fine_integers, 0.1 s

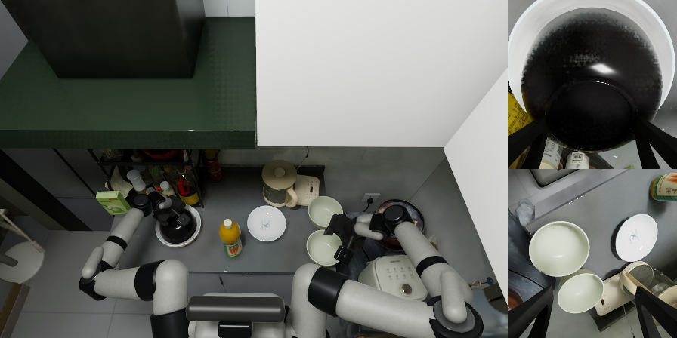R 279 -287 328, 11 34 -94, 40 85 35, 69. L 449 320 119, 1 0 -100, -80 60 -1, 72. Camera -108 -43 1290, 56 2 -83, 1 -100 -2
27920,-28726,32803,6521,29856,5557,6852,44855,31953,11876,-14007,28007,-57,7165

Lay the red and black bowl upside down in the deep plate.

27912,-28712,32781,6531,29854,5556,6934,44755,31833,10999,-13826,28155,-50,3106
